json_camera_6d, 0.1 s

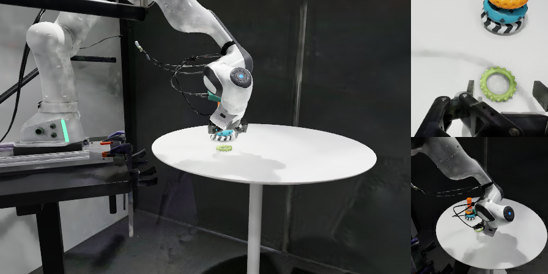R 76 -2 1249, -9 51 85, 99 -3 12, 81. Camera 345, 0 -97 -23
{"arm": {"position": [0.076, -0.002, 1.249], "rotation": [-0.086, -0.858, 0.506, 0.992, -0.027, 0.123], "gripper": 0.081}}

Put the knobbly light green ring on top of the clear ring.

{"arm": {"position": [0.077, 0.007, 1.248], "rotation": [-0.103, -0.849, 0.519, 0.988, -0.029, 0.149], "gripper": 0.082}}
